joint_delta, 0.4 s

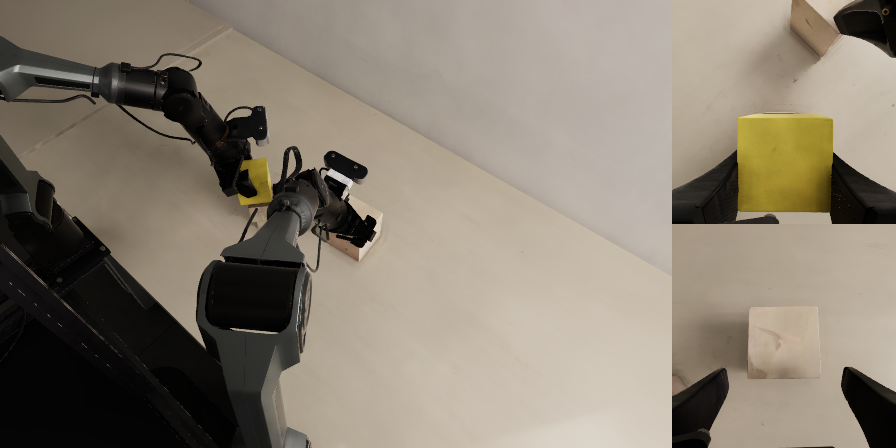R joints 38 103 -63 -26 32 49, 369 -101 119, 50 6 -87, 11 -99 -1, 100. L joints -34 96 -65 -6 45 10, 304 78 148, 25 -23 -94, -65 -76 1, 57. Camera -21 -427 837, 43 38 -82, 67 -75 0

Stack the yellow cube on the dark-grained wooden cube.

R501506495499503498501 L500503504500488499459
